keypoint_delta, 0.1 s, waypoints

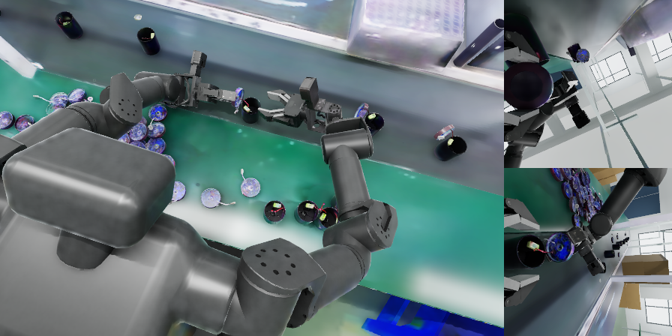R 54 815 452, -86 31 40, 45 9 89, 60. L -36 833 482, 95 -20 -25, -29 -89 -36, 60. Camera 921, 1 96 29, 100 -1 0

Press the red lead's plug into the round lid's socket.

R516492493501511493503507502 L500495502513536519488465484
